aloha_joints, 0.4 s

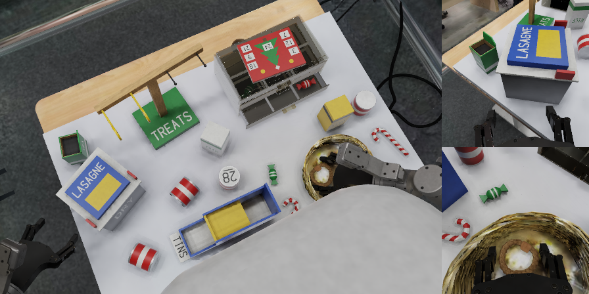R joints -32 48 -24 -79 18 -16 18, 210 -271 21, 52 51 -68, 71 -71 1, 63. L joints 17 37 0 -68 -16 -17 -53, 340 306 87, 56 -66 -50, -77 -64 -1, 72. Camera 123 31 1012, 24 -12 -96, -44 -90 0
[0.298, 0.653, -0.003, -1.193, -0.276, -0.305, -0.932, 1.00, -0.551, 0.830, -0.411, -1.378, 0.319, -0.273, 0.311, 0.87]

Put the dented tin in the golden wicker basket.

[0.421, 0.657, -0.018, -1.355, -0.246, -0.228, -0.851, 1.00, -0.624, 0.897, -0.371, -1.489, 0.357, -0.238, 0.287, 0.97]
